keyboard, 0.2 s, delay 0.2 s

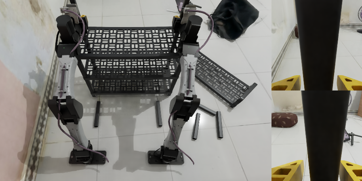R 241 480 726, -4 3 100, 100 1 4, 36. L -282 474 710, -3 2 100, 100 0 3, 37. Camera 940, 1 86 51, 100 -2 0

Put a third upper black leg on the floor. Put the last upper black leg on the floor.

R> x11 L> x11
